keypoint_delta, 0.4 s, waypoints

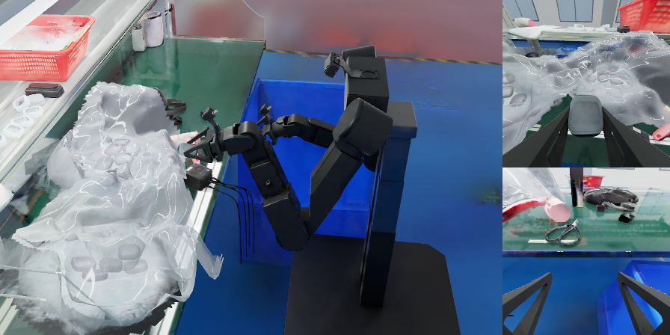R 2 1103 1809, -91 39 14, 14 -1 99, 99. L -171 861 1348, -96 28 5, 5 0 100, 45. Camera 1107, 0 56 83, 100 0 0

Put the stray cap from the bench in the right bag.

R500500500499500496501500504 L374481581518544467517539558
